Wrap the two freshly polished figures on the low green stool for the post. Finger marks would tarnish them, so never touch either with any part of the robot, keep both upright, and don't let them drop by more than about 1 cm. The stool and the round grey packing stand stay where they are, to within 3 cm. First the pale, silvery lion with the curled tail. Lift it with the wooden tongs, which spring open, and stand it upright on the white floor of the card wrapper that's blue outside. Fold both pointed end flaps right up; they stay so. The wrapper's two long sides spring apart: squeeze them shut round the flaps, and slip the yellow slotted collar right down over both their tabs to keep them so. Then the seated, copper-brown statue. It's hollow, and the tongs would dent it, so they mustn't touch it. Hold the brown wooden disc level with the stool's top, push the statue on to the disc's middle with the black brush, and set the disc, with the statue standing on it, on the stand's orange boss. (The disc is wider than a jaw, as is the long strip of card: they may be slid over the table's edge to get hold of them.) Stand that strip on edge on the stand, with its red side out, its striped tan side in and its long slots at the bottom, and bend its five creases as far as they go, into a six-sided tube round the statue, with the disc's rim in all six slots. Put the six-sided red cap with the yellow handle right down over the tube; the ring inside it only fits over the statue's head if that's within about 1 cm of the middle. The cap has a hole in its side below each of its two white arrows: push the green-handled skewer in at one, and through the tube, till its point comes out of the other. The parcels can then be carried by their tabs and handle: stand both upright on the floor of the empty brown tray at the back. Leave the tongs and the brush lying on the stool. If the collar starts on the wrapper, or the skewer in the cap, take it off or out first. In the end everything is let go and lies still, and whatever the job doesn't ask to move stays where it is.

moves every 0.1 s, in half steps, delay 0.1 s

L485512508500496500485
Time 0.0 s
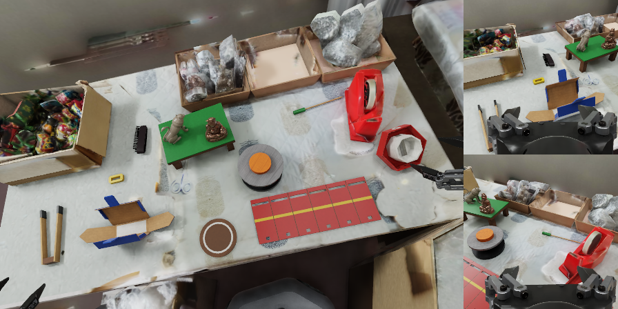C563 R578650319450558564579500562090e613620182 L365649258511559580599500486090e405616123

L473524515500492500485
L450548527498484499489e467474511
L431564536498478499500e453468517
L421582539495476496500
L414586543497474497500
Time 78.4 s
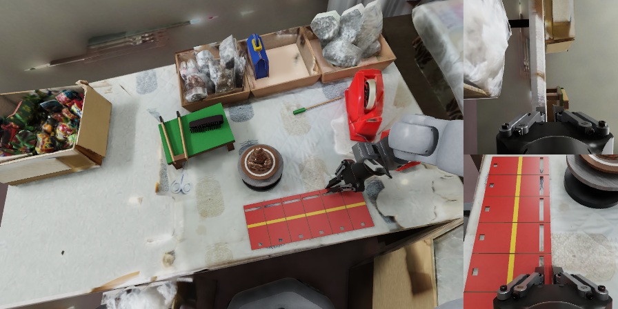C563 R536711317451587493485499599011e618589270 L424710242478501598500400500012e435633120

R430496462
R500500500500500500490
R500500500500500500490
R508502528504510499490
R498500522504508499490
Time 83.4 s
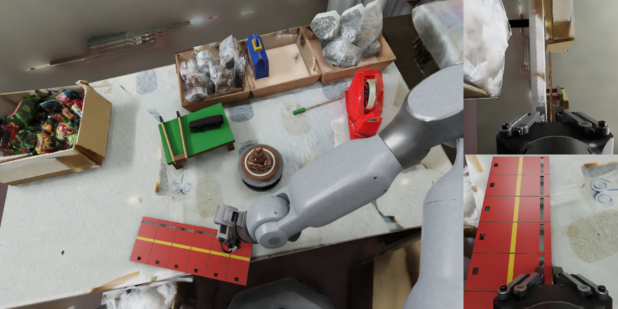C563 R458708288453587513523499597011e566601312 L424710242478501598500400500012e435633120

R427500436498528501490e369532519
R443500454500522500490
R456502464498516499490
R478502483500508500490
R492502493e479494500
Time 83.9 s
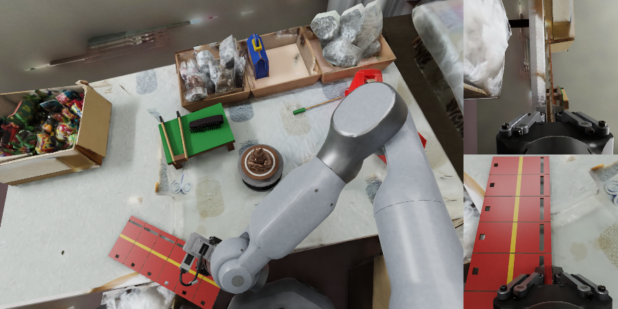C563 R444708277456587521543500590011e543610315 L424710242478501598500400500012e435633120

Re491488502
hold
hold
hold
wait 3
L500500500500500500518
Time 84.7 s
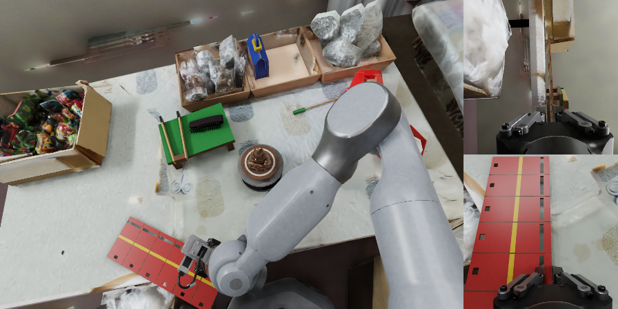C563 R443709276456587521543500590012e541609315 L424710242478501598500400500012e435633120

L500500500500500500518
L500500500500500500513
hold
hold
hold
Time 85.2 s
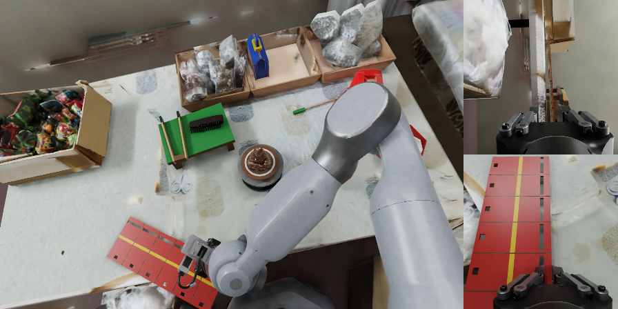C563 R443709276456587521543500590012e541609315 L424710242478501598500400500029e435633120

hold
L495496515
L493492531
L489484551
L484482562
L484484562
L483488556
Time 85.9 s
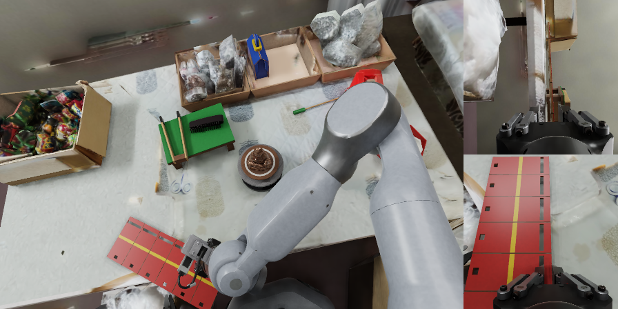C563 R443709276456587521543500590012e541609315 L422709252479502598499400501029e434636122

L487494544e478526516
L489494538e479522515
L498496522
L500494508
hold
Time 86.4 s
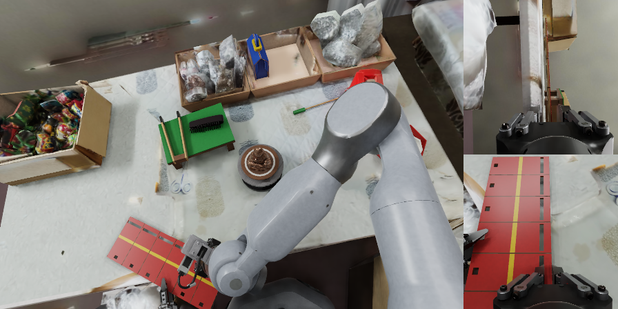C563 R443709276456587521543500590012e541609315 L419708260478501598500400501029e431641125

hold
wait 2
L500500500500500500471
L500500500500500500471
L500500500500500500481
hold
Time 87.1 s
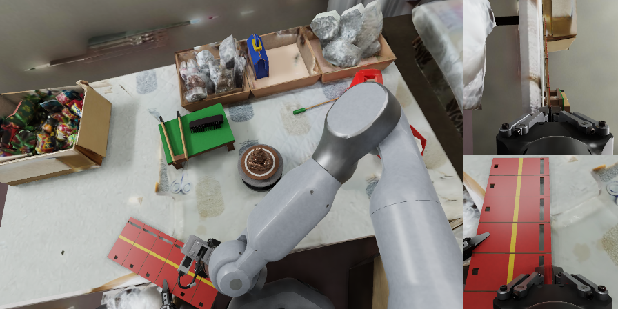C563 R443709276456587521543500590012e541609315 L419708260478501598500400501004e431641125

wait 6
R500500500500500500514
R500500500500500500506
hold
hold
hold
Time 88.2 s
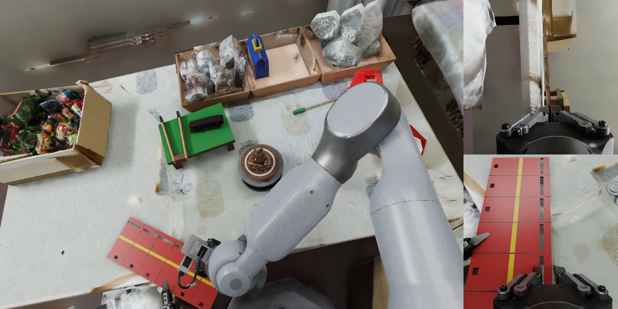C563 R443709276456587521543500590018e541609315 L419708260478501598500400501004e431641125

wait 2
R502480499
R507462498
R518438501
R534428504499498504500e551436503
R567436526502492509500e616430491
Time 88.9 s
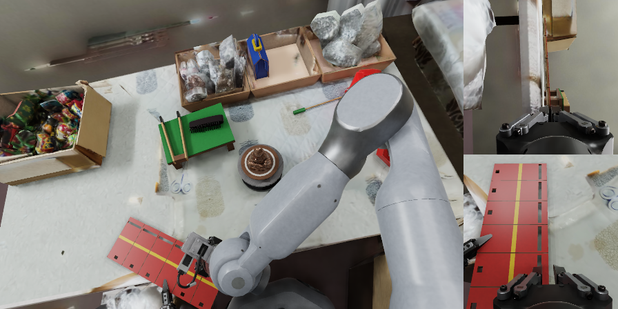C563 R446700277456587521543500590017e547603314 L419708260478501598500400501004e431641125

R597454546505488512500
R619470555503490511500 L498482499497504503497
R619472550503490511500 L498462501494510507497
R619472555503492511500 L494428505490522512497e427426480
R617472554503490511500 L496406507487530515497
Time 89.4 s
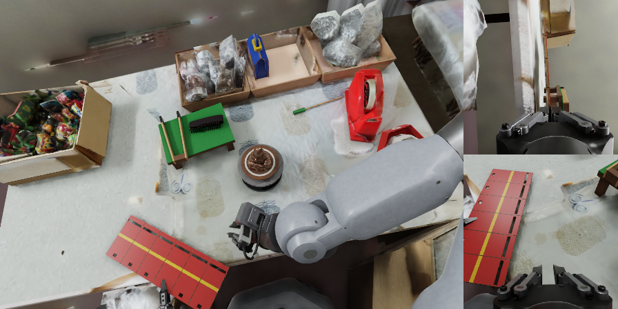C563 R470689289444580519533501595017e588590299 L419704260484504599503400504004e425635123

R616470558502492513500 L499400518484538525497
R617472562502494513500 L504408528482542532497
R616472566505494512500 L504420537483544537497
R615470568505494512500 L507430538485544537497
R613464567504498514500 L506436537486542540497e435424531
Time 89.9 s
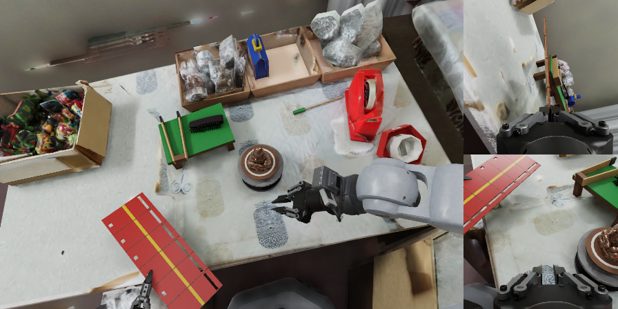C563 R499682302433573513521501598017e624595257 L419684266515520597531406515004e399610125

R615460570504504514500 L504438537486542540497e455438526
R613454567507508512500 L506440537488544540497
R614452565507510512500 L507442538490544541497
R614448559505514512500 L512448537494544540497
R616448558503518509500 L515450534497544539497
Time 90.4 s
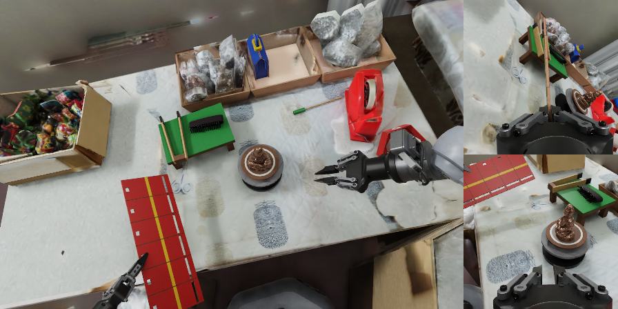C563 R527671316425564517523500597017e629611228 L421671274539542582565425507004e386597133

R608448549504520507500 L521460529501546538497e448508549
R599452544504520507500 L524462530506548537497
R572466530502516507500 L529472528509548534497
R550476521501510504500 L532476526511546533497
R524488509 L535482521511546533497
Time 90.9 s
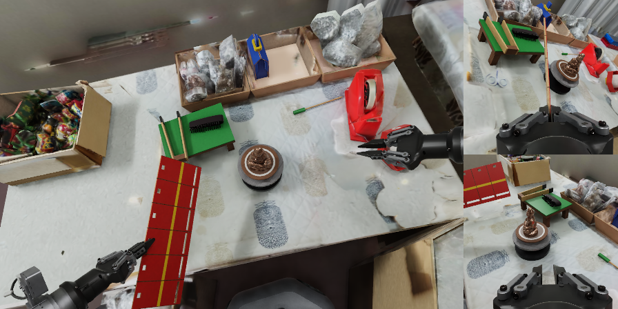C563 R549660326425559530536500593017e627615218 L428663280555555563582449473004e372598147

R509496505 L535482521511548533497e448490585
L535482521512548531497e450490591
L535484521512548531497
L541484525512548531497
L548482529512548531497
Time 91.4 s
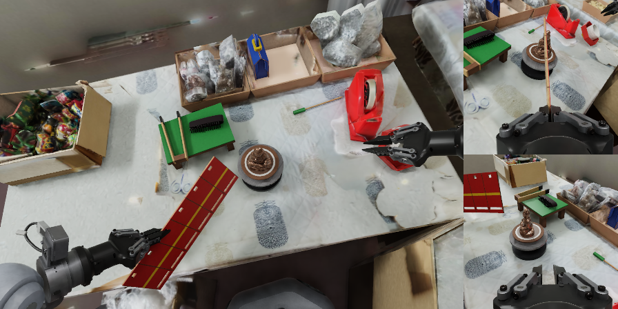C563 R551659327425558531537500593017e627616217 L439659284561567542572476434004e360597170

L569486535510546528497
L586490540511544526497
L600504542508534521497
L610510545507522512497
L615516541502516507497
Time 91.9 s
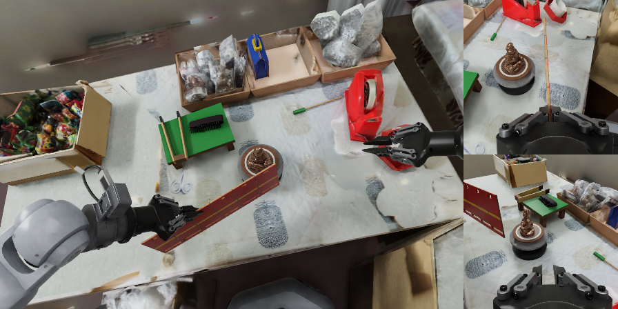C563 R551659327425558531538500593017e627615217 L461658294558577527546495411004e356589208

L617514543503514505497e551442657
L616514545503514505497e569436652
L612516546505514506497
L599518555503512503497
L587518559501510502497e586466603
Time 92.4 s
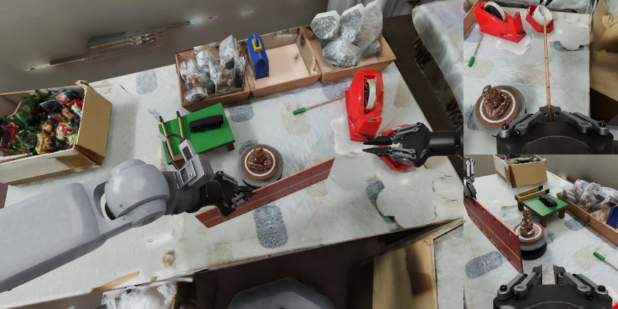C563 R552659327425558531538500593017e627615217 L491662304558579520534499406004e370578245

L543520567e568458566
L500524569
L479524563
L485516550e523478513
L489510528e519474508
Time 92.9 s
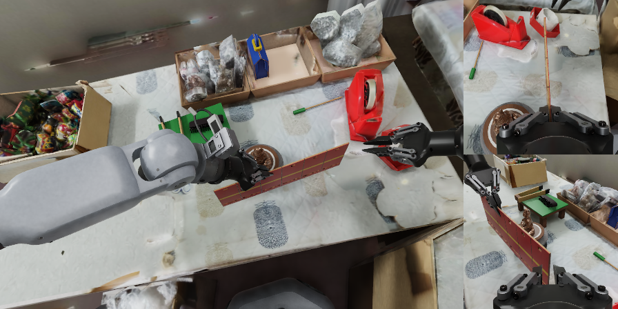C563 R551659327425558531537500593017e627615217 L498666317559579518531499405004e382574259

L492504514
L497500503
hold
L499498504
L499498504
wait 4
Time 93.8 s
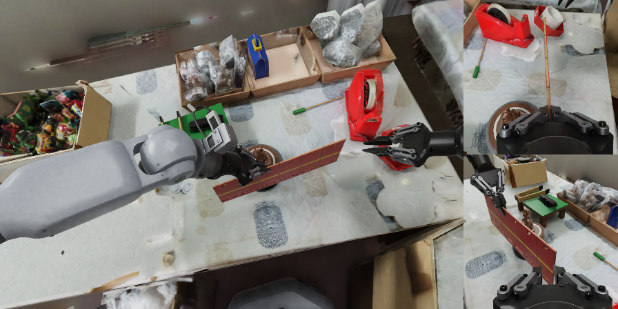C563 R551659327425558531537500593017e627615217 L497667320558579519531500405004e384571260

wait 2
L496504507
L492508512500502500497
L490512512
L493514508e511484503
L497512503e513480504
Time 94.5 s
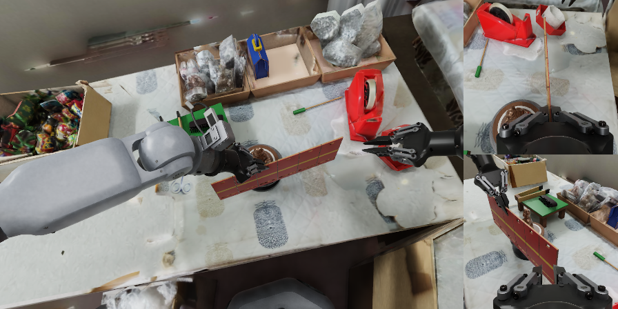C563 R551659327425558531537500593017e627615217 L496668322559579519530500405004e384571261

L496510501
L496508501
L496508501
L496508499
L496508499
L496506499
L496506499
L496508499
L496508499
L496506499
L496506499
L496508499
L496508499
L496506499
L496504501
L495502503
L494502507
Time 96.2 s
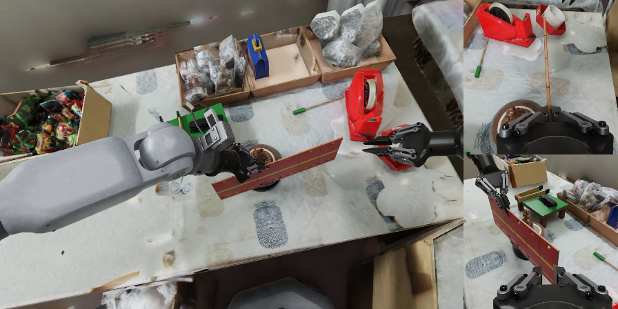C563 R551659327425558530537500593017e627615217 L496669322559578518530500405004e386569261

L493502510
L492502512e510484501
L492502512e510482501
L493502510
L494502505
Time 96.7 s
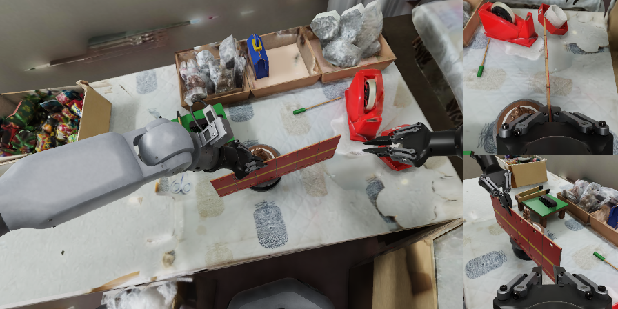C563 R551659327425558530537500593017e627615217 L495669324559579518530500405004e388567262

hold
hold
hold
R487510509500498500483 L498504499
R473520519500494500483 L498504499
R460532523498492499491 L498504499
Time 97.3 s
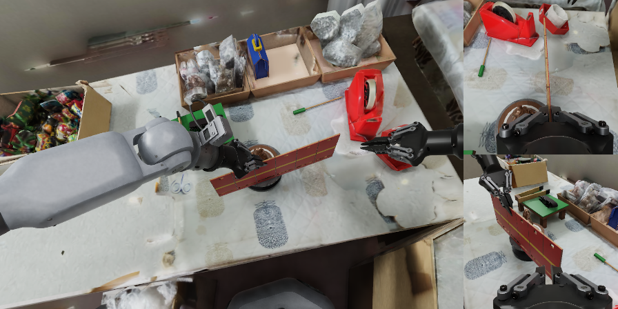C563 R549660328424558530536500593005e627614220 L495669325559579518530500405004e388567262

R455538526500494500500 L498504499
R458534529500496500500 L498504499
R467530534498496499500 L498504499
R473516548499492498500 L498504499
R478508560497490495500 L498504499e506488500
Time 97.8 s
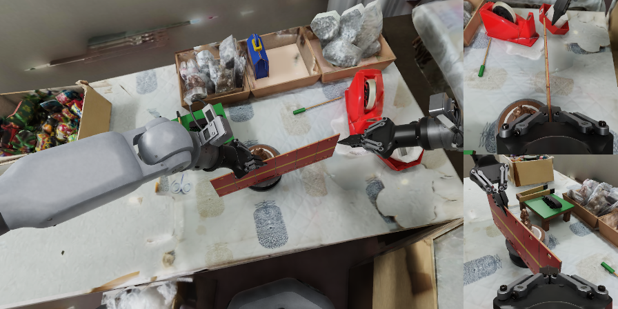C563 R539667336422558525530500595000e628606236 L495669325559579519530500405004e388567262

R480502567500490494500 L498504499e506488500
R481504565500490494500 L498504499
R474508559499488496500 L498504499
R469508555499488496500 L498504499
R466508552498488493500 L498504499
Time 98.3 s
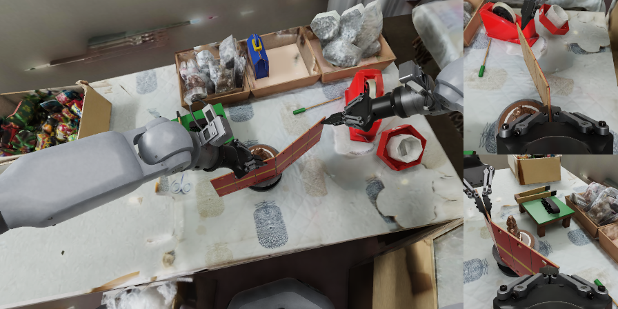C563 R530666351422560516519500598000e622592261 L495669325559579519530500405004e389565262

R462506549498488493500 L498504499
R455504545500486494500 L498504499
R452502542499486496500 L498504499
R447502538501486496500 L498504499
R447502536502488494500 L498504499
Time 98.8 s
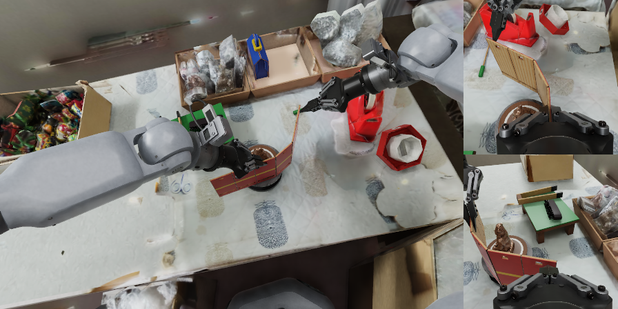C563 R518667361423564505506500600000e609584282 L495669325559579519530500405004e389565262

R444502527500486494500 L498504499
R439500521500482494500 L498504499
R437500515502480494500 L498504499
R437500508502480494500 L498504499
R439500496502480494500 L498504499
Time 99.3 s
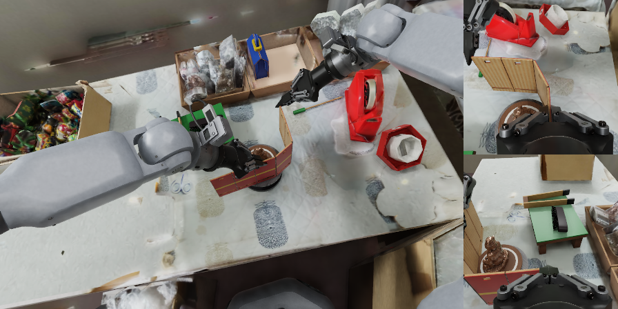C563 R502667366427568493490500600000e593582297 L495669325559579519530500405004e389565262

R438500490502480494500 L498504499
R442500478502478494500 L498504499
R444500471502478492500 L498504499e504490499
R455500470502478492500 L498504499e504490499
R463498470504478495500 L498504499
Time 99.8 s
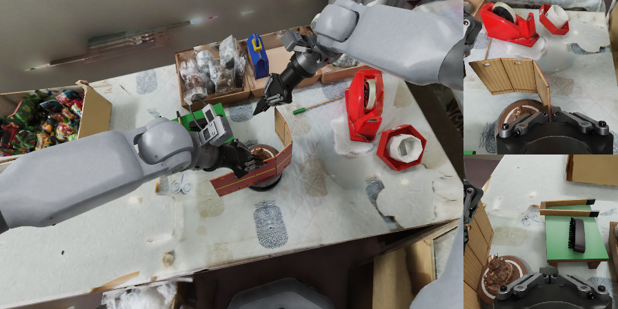C563 R486668360434572479471500596000e580580305 L495669325559579519530500405004e389565262

R475496474504478495500 L496504499
R482496470504478493500 L496504499
R489496474506480495500 L498504499
R493496473504482495500 L499504498
R499500477502484494500 L499504498
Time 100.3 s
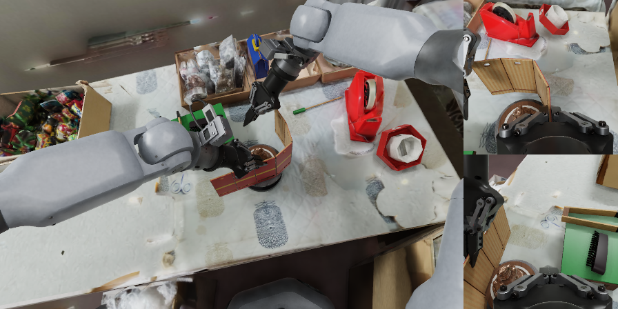C563 R481668352442576469453500588000e572578307 L495669325559579519530500405004e389564262

R498498479503484497500 L498504499
R503500490502492499500 L496504499
L497504497
R503482505500506500500 L499504498
R502466509499514502500 L498504499
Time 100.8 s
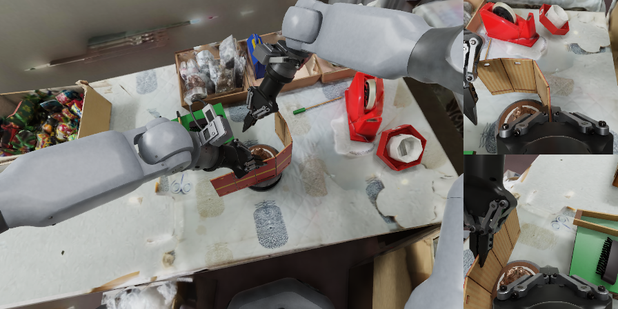C563 R480667348446577466446500584000e572576307 L495669325559579519530500405004e389564262

R510458509499526502500 L496504499
R520462502499532502500 L496504499
R525474495500528500500 L499504498
R522486490500522500500 L499504498
R511494491500512500500 L498504499
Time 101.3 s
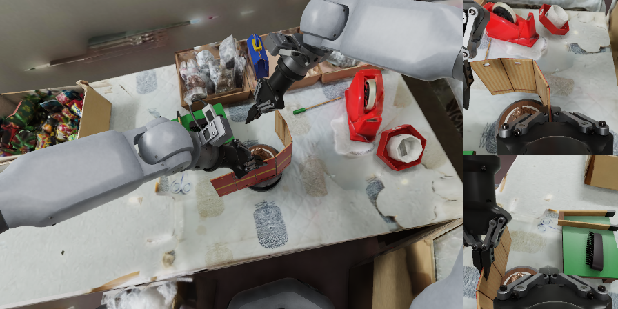C563 R483659349439576479467500594000e582571301 L495669325559579519530500405004e389564262

R507498496 L496504499
L497504497
R503498503 L499504498
R503498503 L498504499
L496504499
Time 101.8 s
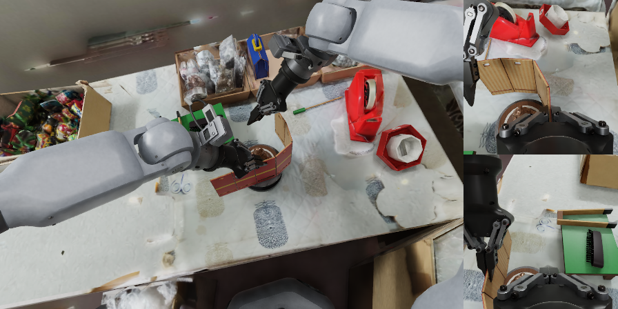C563 R484659348438576480470500595000e585571299 L495669325559579519530500405004e389564262

L497504497
L499504498
L498504499
L496504499
L496504499
L499504498
L499504498
R517500499499504502500 L499502498502500501497
R532498499499510504500 L499500498
R557496496498518506500
R573494493500520508500
R584496492500522508500
